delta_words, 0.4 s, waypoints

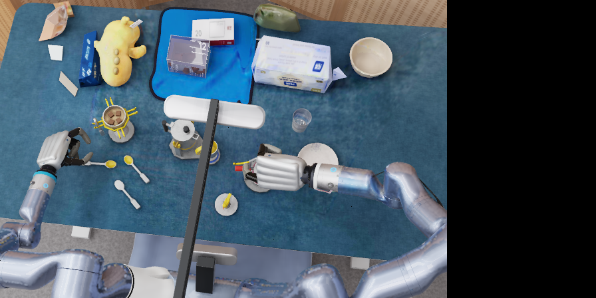R 110 1233 391, -3 93 37, -99 0 -10, 99, tips -21 70 138, -27 161 137, -27 82 75, -44 82 67, -61 88 57. L -364 1428 493, 94 27 23, -21 -8 97, 26, tips 31 94 113, 58 122 134, 54 83 87, 90 89 99, 80 91 59. Camera 1505, 0 95 32, 100 0 0

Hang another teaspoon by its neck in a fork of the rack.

R right 0 open 5t500500500i500500500 L right 54 down 21 near 77 tipaway 4 cw 21 tipleft 19 open 7t500500500i500499500m500500500
